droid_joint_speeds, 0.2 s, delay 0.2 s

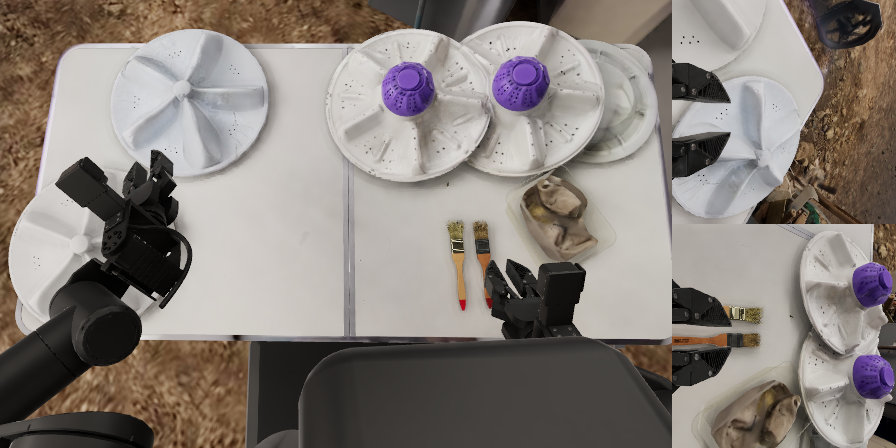R joints 53 -25 0 -151 -33 48 -25, 242 -215 111, 64 7 -77, 11 -99 0, 23. L joints 24 62 -22 -125 81 -18 55, 390 377 132, 74 29 -61, 53 -81 25, 33. Camera 148 57 892, 20 1 -98, 4 -100 0

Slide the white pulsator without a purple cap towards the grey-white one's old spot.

[0.00, 0.00, 0.00, 0.00, 0.00, 0.00, 0.00, 0.78, -0.57, -0.32, -0.31, 0.36, -0.34, 0.46, 0.07, 0.70]
